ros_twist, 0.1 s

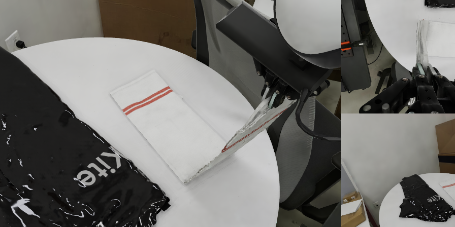R 326 -113 335, 13 -2 -99, 98 -11 13, 9. Camera 139 317 788, 45 -50 -74, -74 -67 0

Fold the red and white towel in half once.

twist: {linear: {x: 0.134, y: -0.030, z: 0.033}, angular: {x: 0.01, y: 0.13, z: -0.19}}
gripper: {position: 0.000}
